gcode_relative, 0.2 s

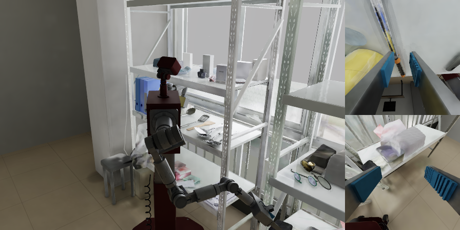R 516 -390 -106, 74 -3 -67, -3 -100 2, 74. L 103 763 43, -29 -21 -93, 52 -85 3, 26. Base. Head 50 46. Camera -24 -1387 825, 4 94 -34, 100 -4 0

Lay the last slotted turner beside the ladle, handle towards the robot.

T2 G91 G1 X24.4 Y-23.3 Z12.3 A-2.0 B-3.0 C-10.5 S25.1
